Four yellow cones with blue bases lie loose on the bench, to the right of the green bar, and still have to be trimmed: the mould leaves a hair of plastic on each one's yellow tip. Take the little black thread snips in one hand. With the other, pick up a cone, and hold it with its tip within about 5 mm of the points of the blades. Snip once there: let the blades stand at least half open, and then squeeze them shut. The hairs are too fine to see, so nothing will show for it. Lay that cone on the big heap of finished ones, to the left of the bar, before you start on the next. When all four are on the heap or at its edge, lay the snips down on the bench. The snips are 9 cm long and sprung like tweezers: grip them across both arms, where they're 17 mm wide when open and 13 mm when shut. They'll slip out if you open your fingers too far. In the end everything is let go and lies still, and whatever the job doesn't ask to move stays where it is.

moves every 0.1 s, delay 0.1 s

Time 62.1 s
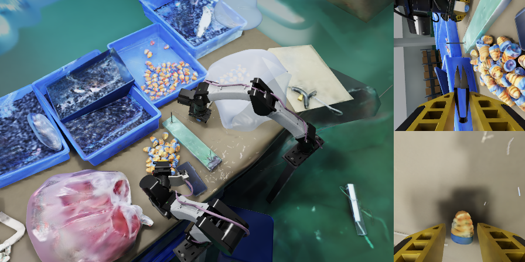C558 R499794454497598519591511459037 L465761379499531595505595469016

R499499499500501500479
R499499499500501500489
R499499499500501500493
R499499499500501500493
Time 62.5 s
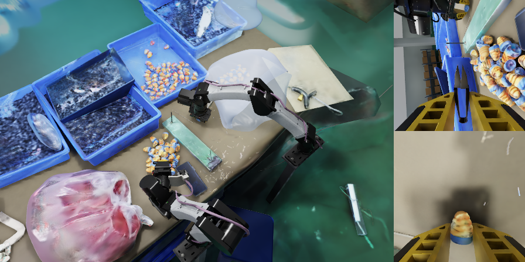C558 R499794454497598519591510459025 L465761379499531595505595469016

R499499500500500500493
hold
hold
R499498494499495500490
R499496490498490499490
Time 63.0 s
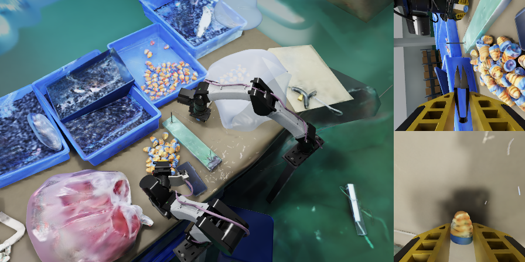C558 R499794454497598520591511459024 L465761379499531595505595469016

R497489479496477500490
R496482471495465500490
R494474461494454502490
R489467455494446505490
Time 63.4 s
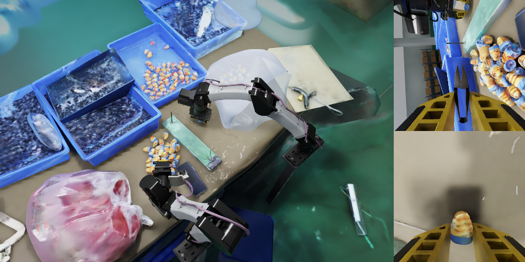C558 R500792450496599516597507476024 L465761379499531595505595469016

R488467452495442508490
R487470452496440509490
R487475451498440511490
R485477451499439512490
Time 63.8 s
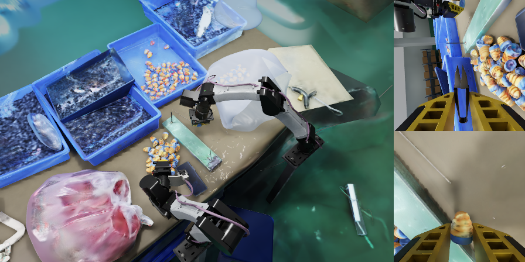C558 R498783438486599506596512527024 L465761379499531595505595469016

R486478449501439514490
R484477449502439516490
R485476448504440519490
R483475449505441521490
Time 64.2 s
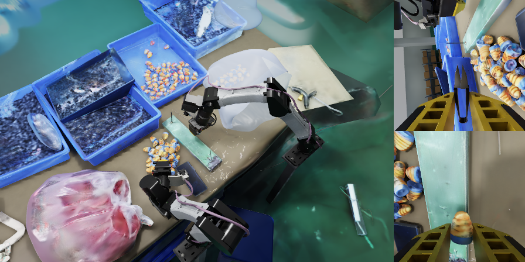C558 R496779424478597495565518574024 L465761379499531595504595469016

R483476448507442523490
R482475448508442525490
R482476449509444526490
R481475450509445527490
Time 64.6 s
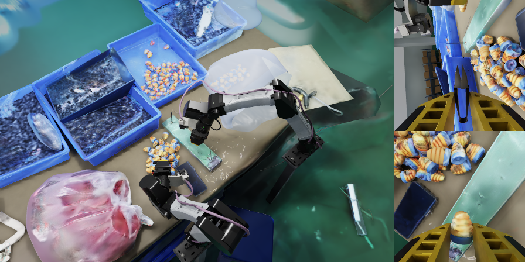C558 R493774410468594486515520597024 L465761379499531595504595469016

R480476454509450527490
R480477457509454527490
R481478459508463523490
R480478459506470520490
